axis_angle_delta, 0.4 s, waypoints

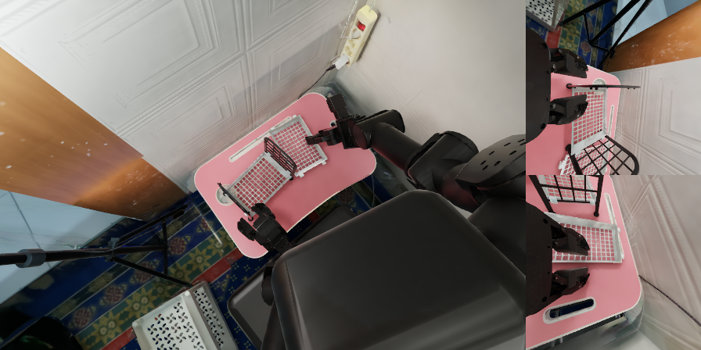R 366 -354 26, 47 17 -87, -18 -94 -28, 30. L 293 21 109, 76 7 -64, 10 -100 0, 41. Camera 173 48 1153, 18 -14 -97, -65 -76 -1

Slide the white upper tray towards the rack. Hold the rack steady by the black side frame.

right position: -0.1 0.1 -0.1; rotation: 0.30 0.08 -0.95 0.2; gripper: 3.0
left position: 0.2 0.0 0.0; rotation: 0.38 -0.49 -0.79 0.3; gripper: 4.0
